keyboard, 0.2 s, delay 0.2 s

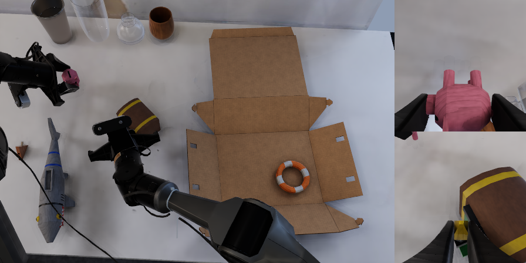R -173 795 386, -26 57 78, 95 0 32, 11. L -329 794 540, 44 79 42, -43 -22 87, 56. Camera 857, 2 90 44, 100 -2 0

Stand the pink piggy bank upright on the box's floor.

R> x11 L> f7 k3 q4 l3 x11
